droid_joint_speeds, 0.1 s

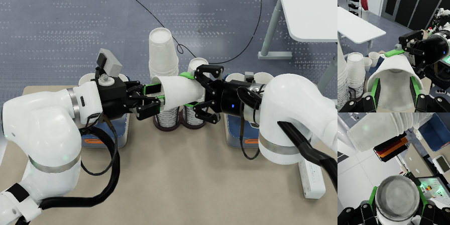R joints 29 -19 2 -129 96 148 14, 498 -34 410, 45 85 -26, -52 1 -85, 69. L joints -46 -24 10 -130 -83 154 77, 467 18 431, 41 -87 -27, -81 -48 32, 56. Camera 0 -4 1058, 55 1 -83, 0 -100 -2

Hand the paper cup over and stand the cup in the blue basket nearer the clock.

[-0.01, -0.09, 0.00, -0.06, -0.05, -0.08, 0.04, 0.00, 0.02, -0.09, 0.00, -0.07, 0.10, -0.05, -0.07, 0.36]
